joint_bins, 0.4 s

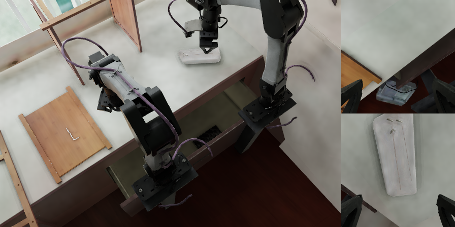R joints 8 104 76 -61 1 -45, 326 -198 101, 0 -1 -100, 79 -61 1, 90. L joints -1 87 62 -67 1 41, 245 233 124, -4 -2 -100, -67 -74 4, 84. Camera -205 355 1013, 35 -25 -90, -58 -81 0

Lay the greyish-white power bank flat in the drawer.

129 138 133 130 127 121 255 137 132 133 128 127 132 241
